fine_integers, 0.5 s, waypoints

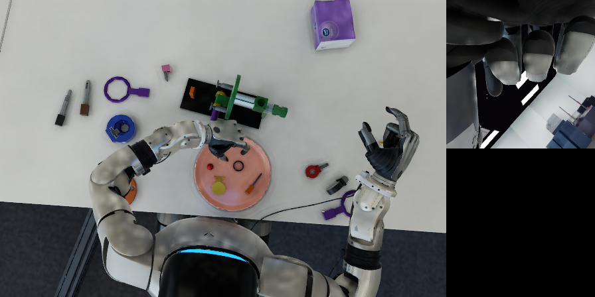R 302 -277 268, 80 56 -21, -58 62 -53, 38, tips -14 -72 126, -14 -123 125, -1 -82 78, 13 -84 74, 29 -88 66. L 224 -26 29, -59 -36 -72, 52 -85 0, 34, tips 19 66 134, 18 113 133, 20 80 83, 32 82 74, 44 86 63. Camera 132 -11 899, 12 2 -99, 13 -99 0
30188,-27674,26849,-9984,14728,264,3800,-1440,-7186,12590,-1431,-12272,12476,-126,-8227,7785,1314,-8442,7353,2852,-8839,6633,22373,-2571,2949,26404,7492,-10612,3429,1941,6609,13439,1810,11337,13304,1954,8011,8254,3209,8236,7422,4431,8576,6321

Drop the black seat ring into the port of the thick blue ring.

30196,-27698,26845,-9987,14718,264,4019,-1438,-7194,12589,-1429,-12266,12475,-126,-8227,7784,1313,-8444,7341,2852,-8839,6632,21897,-2974,2962,26346,7233,-10803,3825,1951,6648,13430,1817,11299,13294,1951,8012,8249,3209,8236,7422,4431,8576,6321
